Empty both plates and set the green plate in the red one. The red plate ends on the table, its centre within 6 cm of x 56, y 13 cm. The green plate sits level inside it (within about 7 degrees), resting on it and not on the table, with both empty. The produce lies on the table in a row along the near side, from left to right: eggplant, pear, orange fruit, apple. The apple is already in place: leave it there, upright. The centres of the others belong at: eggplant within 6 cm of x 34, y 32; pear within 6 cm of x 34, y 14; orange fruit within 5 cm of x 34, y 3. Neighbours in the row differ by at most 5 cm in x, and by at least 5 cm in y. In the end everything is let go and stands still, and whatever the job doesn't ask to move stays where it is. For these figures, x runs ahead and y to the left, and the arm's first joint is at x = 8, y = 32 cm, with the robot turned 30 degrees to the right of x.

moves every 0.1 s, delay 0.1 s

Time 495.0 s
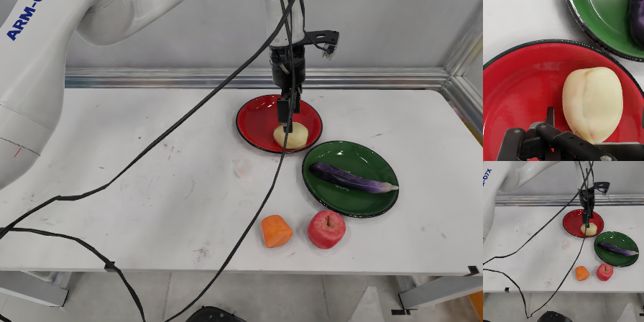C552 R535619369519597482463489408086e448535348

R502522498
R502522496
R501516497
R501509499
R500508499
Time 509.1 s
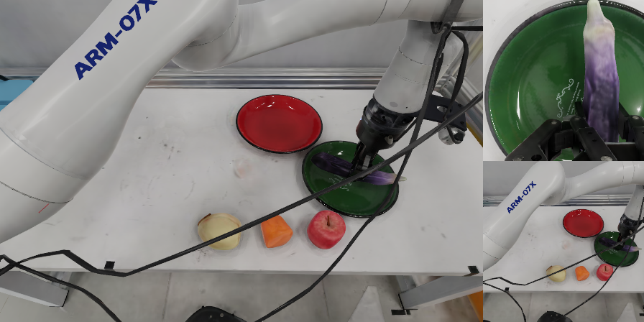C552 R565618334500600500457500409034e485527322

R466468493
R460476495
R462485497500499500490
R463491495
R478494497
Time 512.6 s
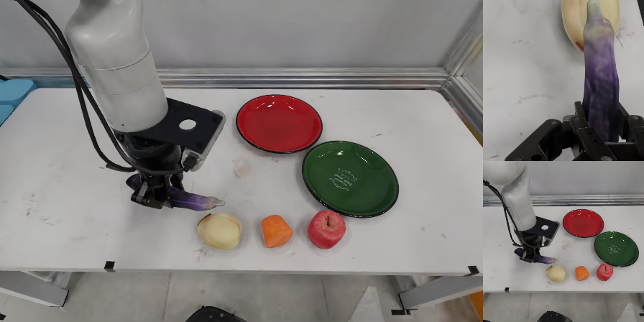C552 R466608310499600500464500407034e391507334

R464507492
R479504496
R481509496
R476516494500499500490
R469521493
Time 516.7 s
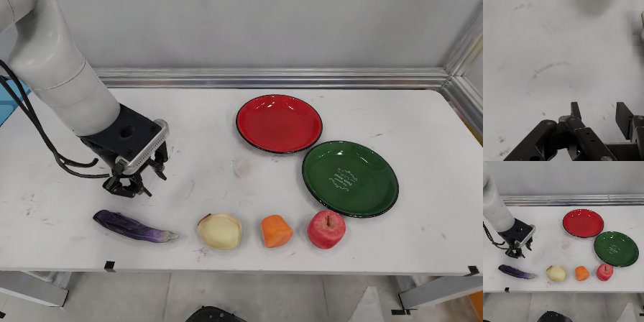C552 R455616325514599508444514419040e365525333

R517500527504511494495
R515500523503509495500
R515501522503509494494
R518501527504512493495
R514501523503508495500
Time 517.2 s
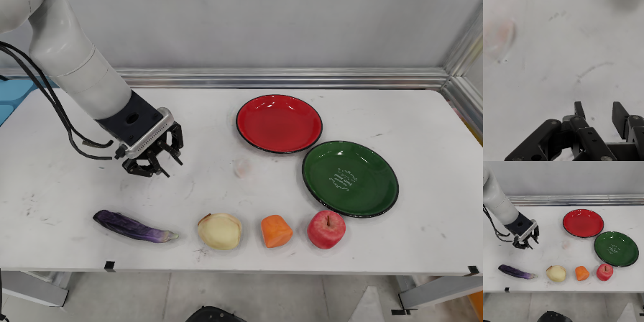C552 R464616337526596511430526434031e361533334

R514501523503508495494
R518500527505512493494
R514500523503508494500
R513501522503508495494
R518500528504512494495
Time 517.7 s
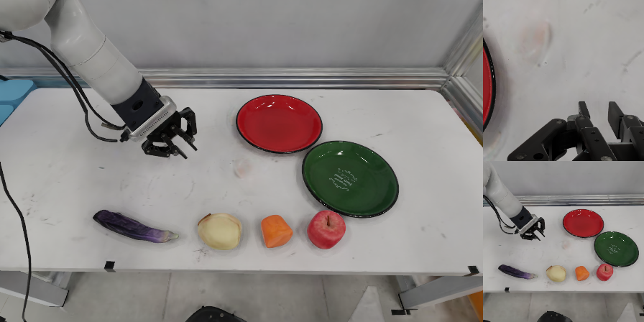C552 R471616349537592512423537449024e358541335

R514501523503509495500
R514501524503509494500
R517500526504511494500
R512501520502507495500
R507501512501504497500
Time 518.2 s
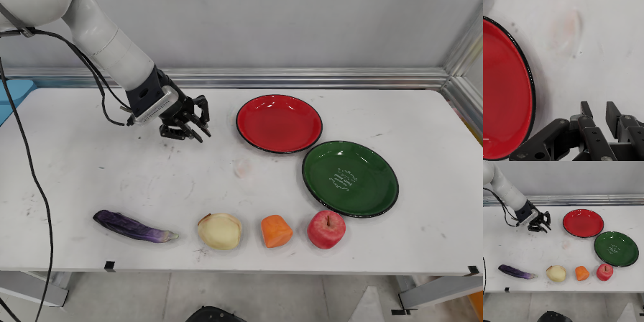C552 R479617361547588510419547466021e357546336

R510500516502507496500
R510499515502506497500
R511501518502506496500
R510500513502506497500
R507501511501503497500
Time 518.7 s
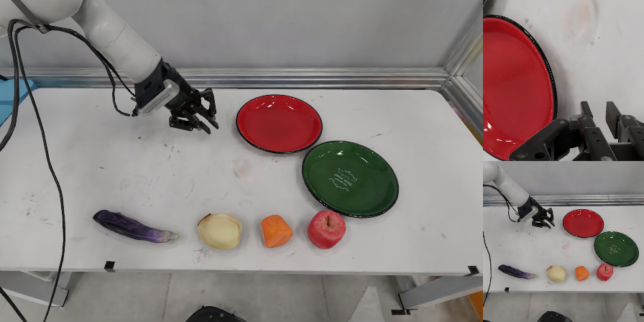C552 R483617369553585507419553477021e357549337

R511500514503506496500
R513500520503508495500
R512500519502507496500
R510500515502506497500
R507500508501504498500
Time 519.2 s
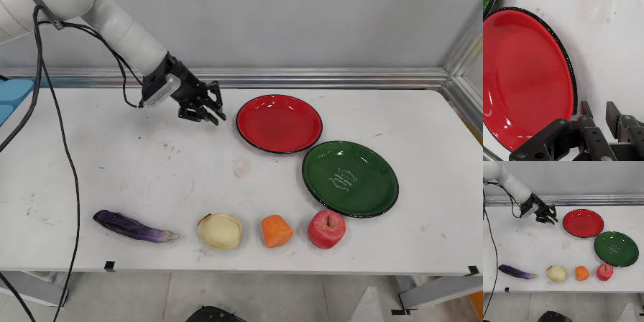C552 R488617377559581505420559490021e359552339

R506500506501503498500
R506500506501503498500
R506500507501503499500
R506500506501503499500
R506499505
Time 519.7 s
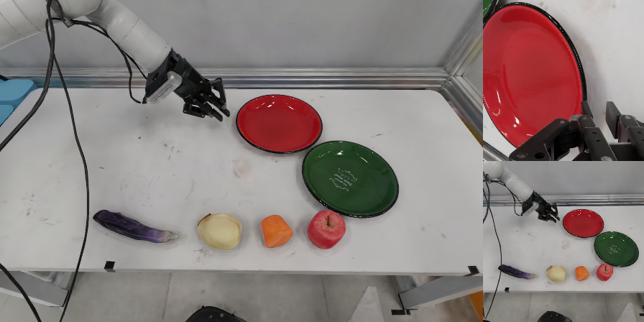C552 R490617380561579503421561495021e361554341

R505499505501502499500
R505499505501503498500
R504499504
R503500502
R502499500
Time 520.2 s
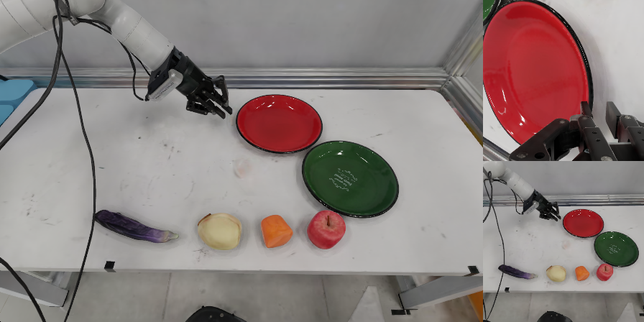C552 R491617382563578502422563497021e363555342

R502499500
hold
hold
R502499499
R502499499
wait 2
R506507500
R512515501
R516523500
R518525500
R514520499
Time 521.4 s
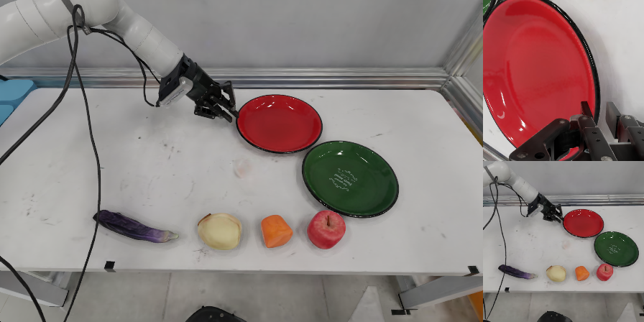C552 R497624383563577502423563498021e365556344

R509514499
R505509500
R505508500
R503505500500500500478
R501502500500501500478
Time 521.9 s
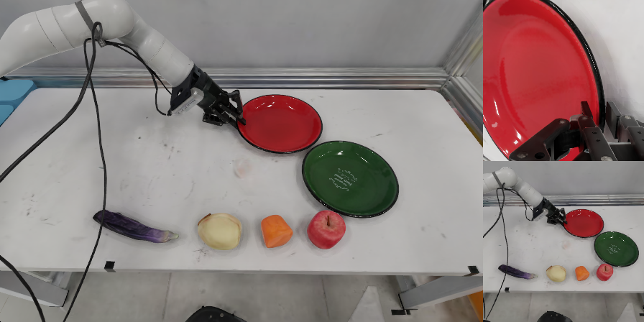C552 R501628383563578502423563498011e368557346

R499500500500500500489
R499500500500500500492
R500500500500500500492
R499501501500500500492
R499490501500500497492
R500479500500500493492
R500472502500499491492
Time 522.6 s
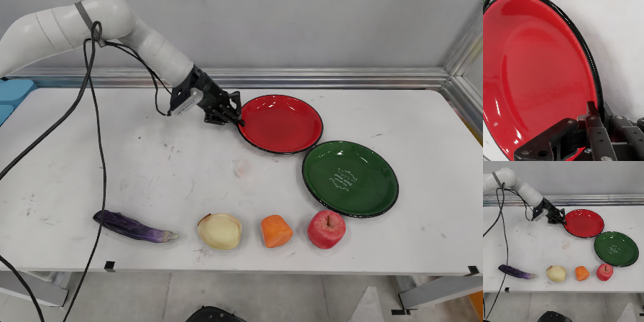C552 R501625382566575501425566498008e367558345

R499472502501499491492
R500481502501499494492
R500492502
R500497501
R501497501
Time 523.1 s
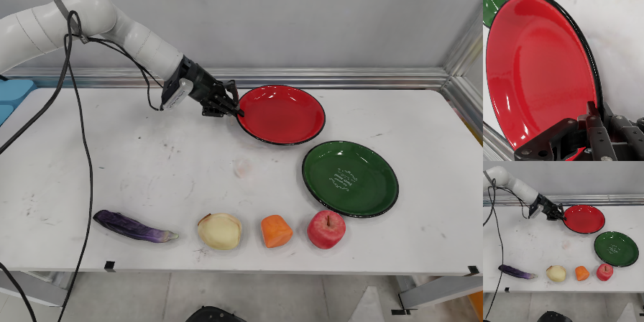C552 R501619382572570502430572498008e361560341

R501497501
R501496501
R501496501
R501497501
R501497501
R501496501
R500496501
R500497501
R501497501
R501496501
R501496501
R501497501
R501497501
R501496501
R501496501
R501497501
R501497501
R501496501
R501496501
R501497501
R501497501
R491496493
R481496485
R473497481500500500492
R470497481
R470497480500499501492
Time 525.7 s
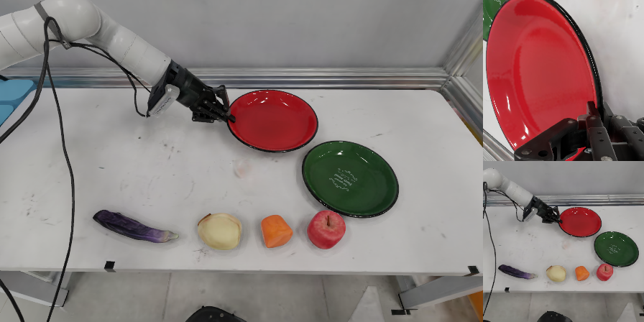C552 R492619374571570501430571499008e354561336

R480497488
R481497487
R476498482
R470500479
R479499487
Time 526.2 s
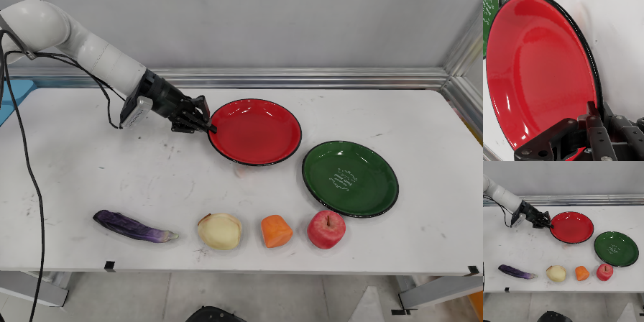C552 R480619365570571501429570498008e343563327

R480501487501500501492
R480504485
R480505485500499501492
R483504489
R488502492
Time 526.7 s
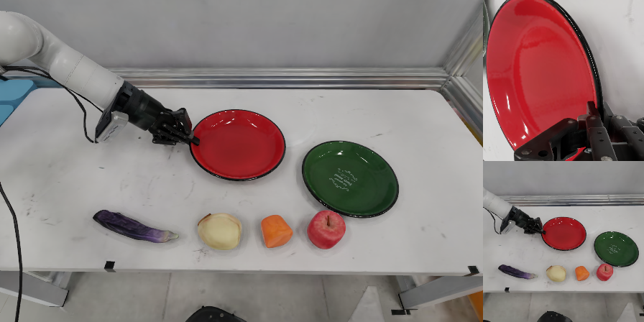C552 R470622357569573501427569498008e336565319

R493505496501500502492
R497507499
R500507500500500502492
R500506500
R499506499500500502492
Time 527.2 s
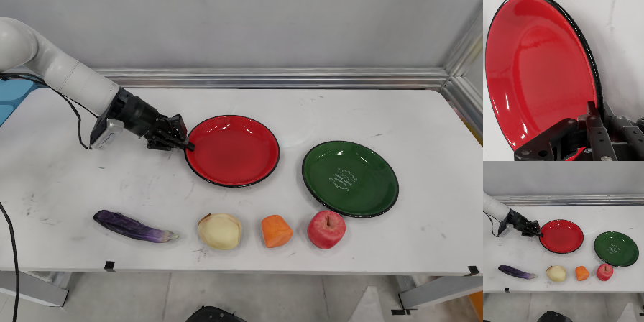C552 R468625357567574502426567498008e335566317

R498507499
R499507499500501502492
R499508499500500503492
R499506499
R499503499500501501514
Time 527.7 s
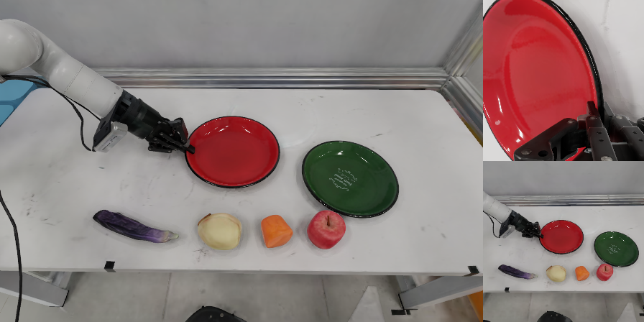C552 R468628356565576502424565498008e335566319

R499501499500501500512
R499501499500500500509
hold
hold
hold
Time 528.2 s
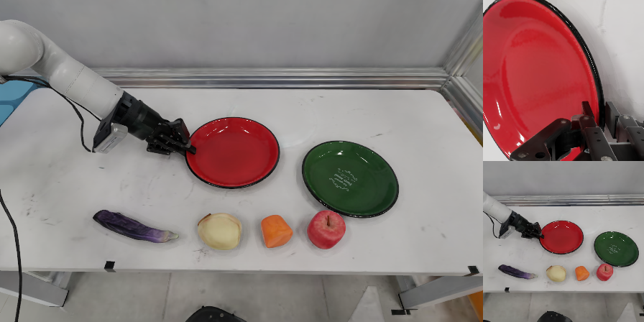C552 R468628356564577502423564498019e335565319

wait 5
R493491500
R486482500
R494468499
R505460496
R522469491501500499500
R531483489501499500500
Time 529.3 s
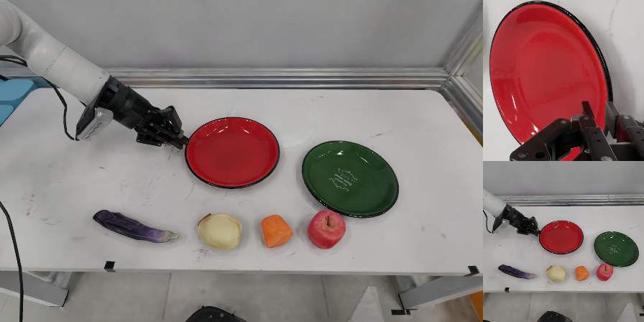C552 R468615354565576502424565496019e337563320

R535491485
R536493485501499500500
R536496485501498500500
R535498484501498501500
R522499490
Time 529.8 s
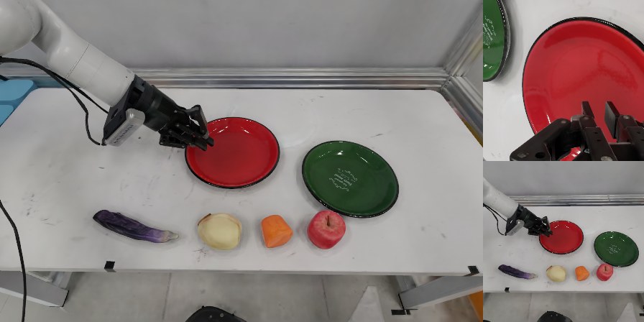C552 R485612348564577506424564492019e346557329

R523499489501501501500
R529500489500498500500
R536500484500499500500
R521500489
R522500489501500501500
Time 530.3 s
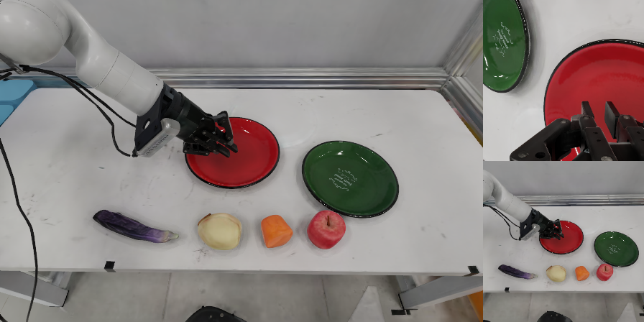C552 R497612342564577507424564491019e358550338

R529500488500497501500
R537500483501499501500
R522501488
R522501488501500500500
R528502488500497500500
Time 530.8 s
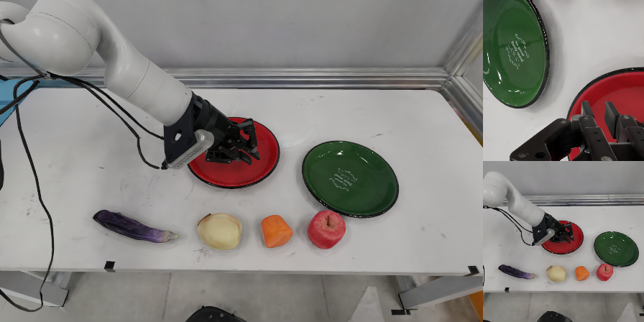C552 R509612338563577511424564486019e372543344

R536502483
R522502488
R520503490500500501500
R522504491500497501500
R524504488
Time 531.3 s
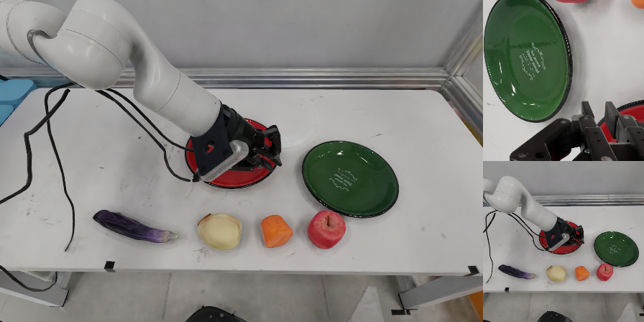C552 R522613333562577513425564483019e387538349

R519504490500500501500
R515503493
R512505495
R509506496501499500500
R506506496
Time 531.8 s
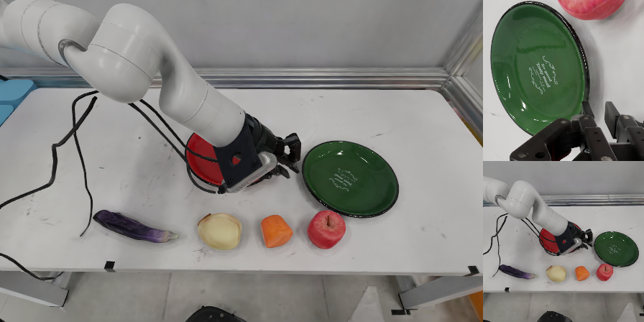C552 R529614331562577514425564482019e398535351

R505505495
R505505497
R505505497
R505504497499499501500
R504503498
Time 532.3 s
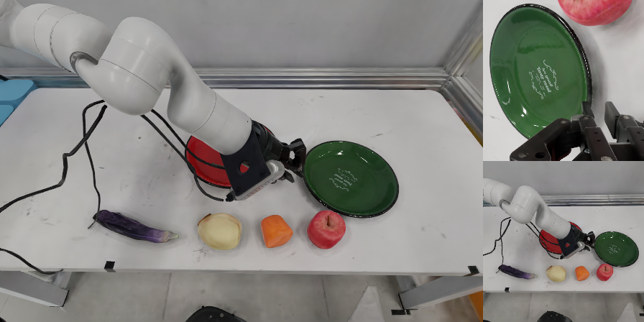C552 R532616329561578515425563482019e402535352

R503502499
hold
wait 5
R506508501
R512515503
R516523503
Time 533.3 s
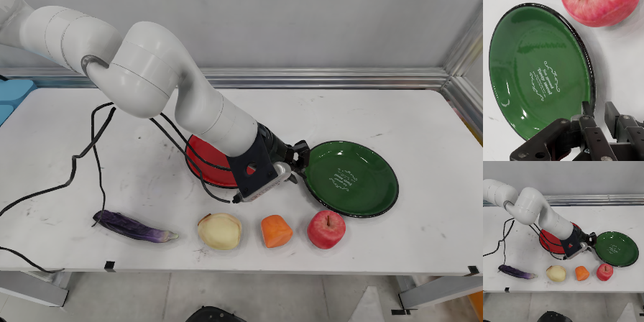C552 R535619330561578515425563481019e406536353

R519526503
R514521501
R509514499
R507508500
R506507501
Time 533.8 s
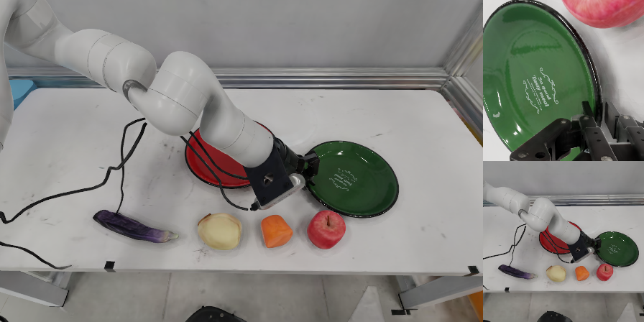C552 R541628331561578515424563481019e413542355

R503504500500501500480
R501502500500500500480
R500500500500500500491
R500500500500500500491
R500500499500500500491
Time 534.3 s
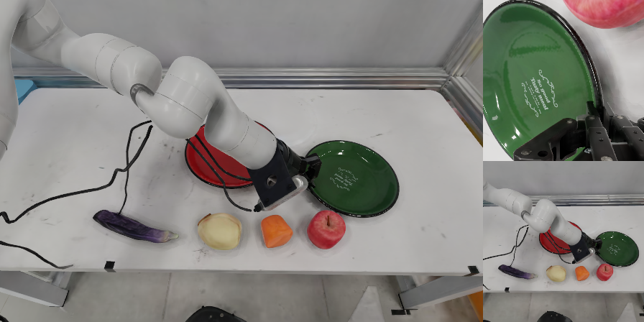C552 R542629331561578515424563482009e414543355

R500492500501500498491
R500484500501500495491
R501473502502500493491
R502467504502500491491
R503469503502500492491
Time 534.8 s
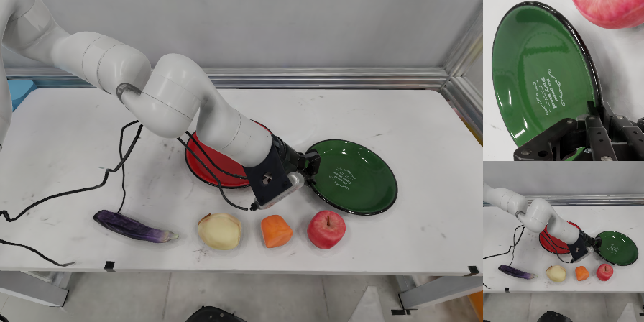C552 R542621331567573516429569483009e410542355

R501475503502500493491
R502484502501500496492
R501493501
R501496500
R501496500
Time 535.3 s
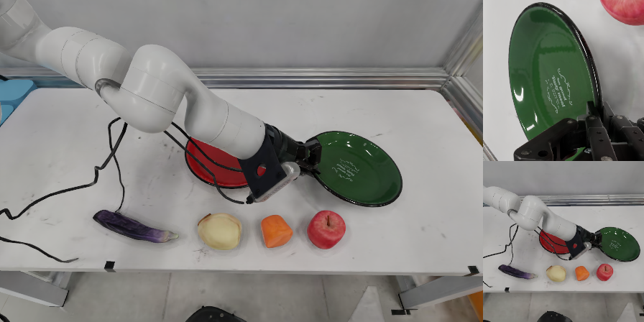C552 R542616332570569517433572483009e405542354

R501496500
R501497500
R501497500
R501498500
R501497500
R501498500
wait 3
R491491503501501498492
R482484505501500496492
R471486510501499496492
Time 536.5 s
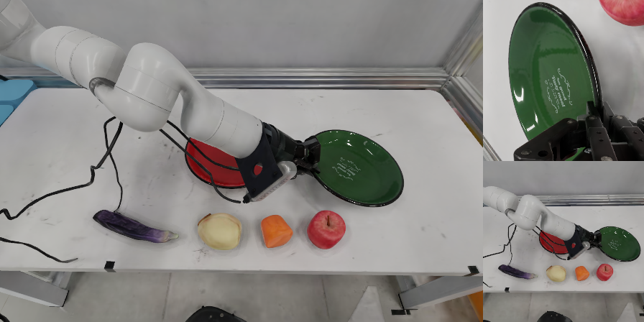C552 R539613332573567517435574485009e399542353

R466491511
R463494512500499498492
R476495509
R475497509
R469498508
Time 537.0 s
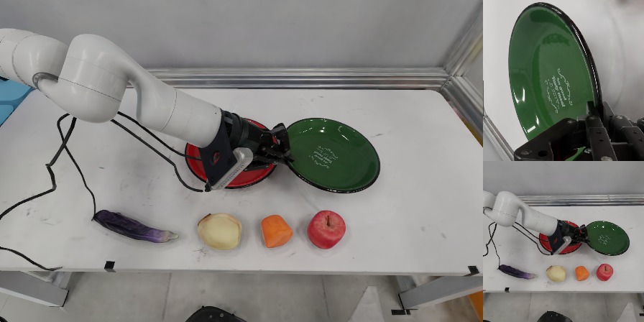C552 R525610336574565517437576486009e379545348

R463498512
R474498510
R474498509
R469499509
R463499512
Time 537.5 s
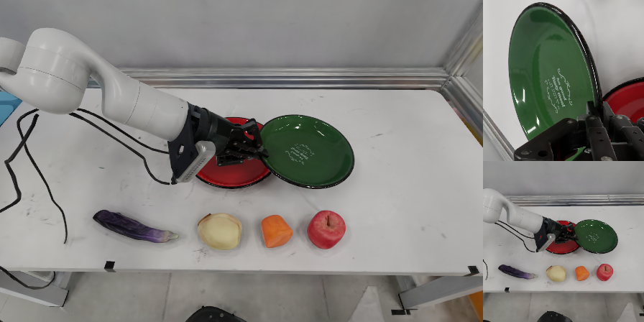C552 R510610340574565517437576486009e361549339

R474498509
R475498509
R469499509
R463500513
R474499511
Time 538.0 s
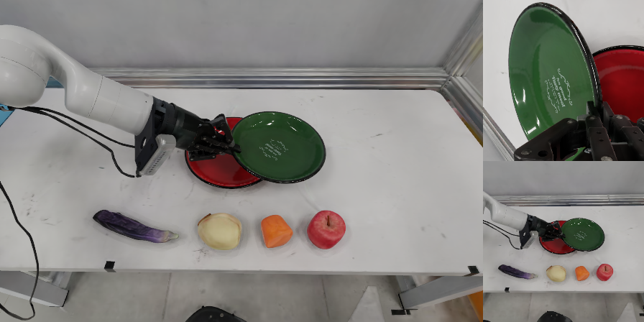C552 R495610343574565517437576486009e345556328

R474500509
R469502508
R463502512
R475500510
R476504509
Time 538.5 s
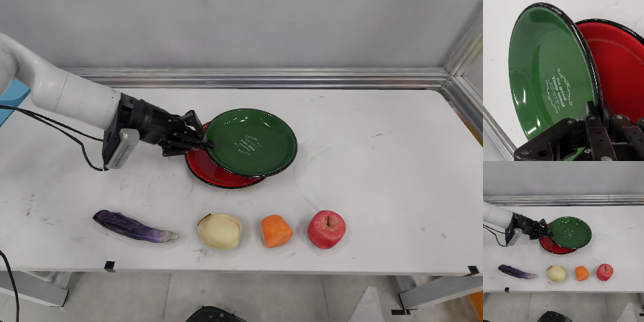C552 R481611348574565518437576485009e333565315

R475508507
R473511507499499501492
R481508505
R490510503498499503492
R496512501498499505492
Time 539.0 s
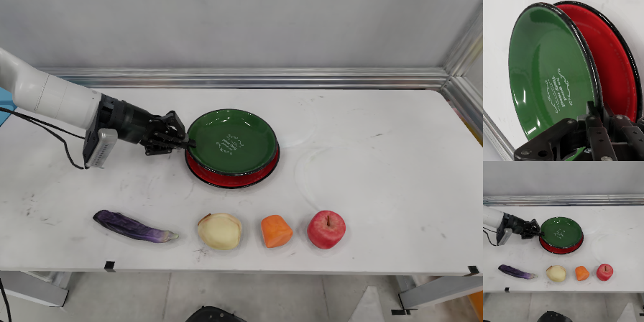C552 R471615350573566518436575484009e328569308

R499513499499500505492
R500509499499501504492
R500508499498501505492
R500506499498500506492
R501506499499500507492
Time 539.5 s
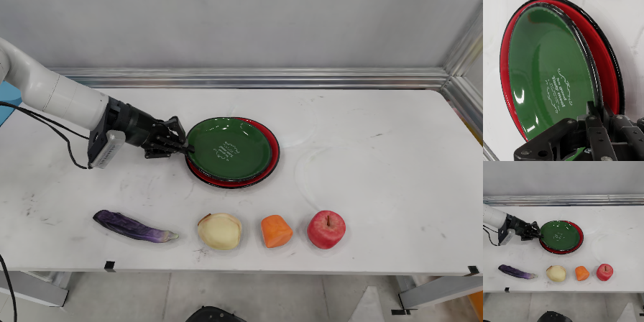C552 R470620351566573516429568482009e331566313

R500507499499501507492
R500508498498501507491
R500507498498501507491
R500505498499501504491
R500503498
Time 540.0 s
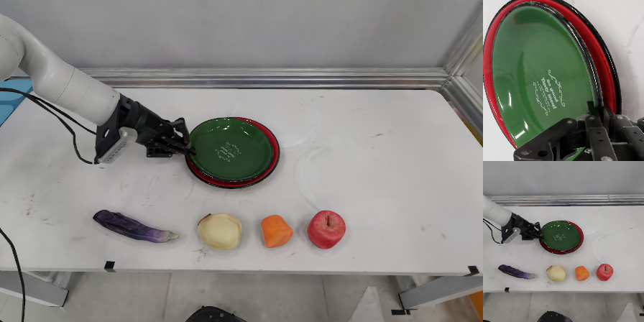C552 R470622351559579515423561482009e337561320

R499502498
R499502498
R499502499
R499502499
R499502498
R499502498
R499502499
R499502499
R499502498
R499502498
R499502499
R499502498
R499502498
R499502499
R499502499
R499502498
R499502498
R499502499
R499502499
R499502498
R499502498
R499502499
R499502499
R499502498499500501514
R499502498499500501507
R500502499499500500505
R500502499
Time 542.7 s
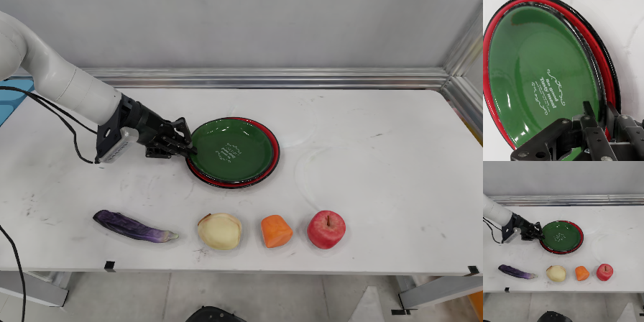C552 R470622351559580514422560482016e337561320

R499501499
R499501499
R495497498
R491492497
R490488497
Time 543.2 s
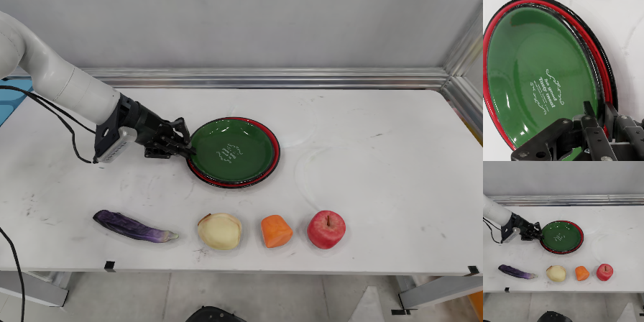C552 R468621350559580514422560481016e336561319

R491487498
R490485498500500500513
R490482498500500500513
R490471498500500500540
R489463497500500500538
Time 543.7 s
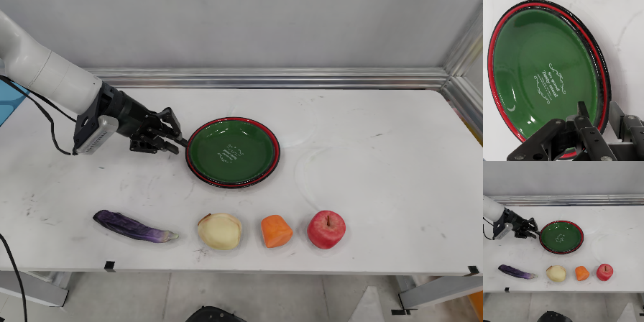C552 R463612349558580514422560481039e335561317

R491465498501500500540
R493472498501500500530
R496485499500500500518
R499495500500500500507
hold
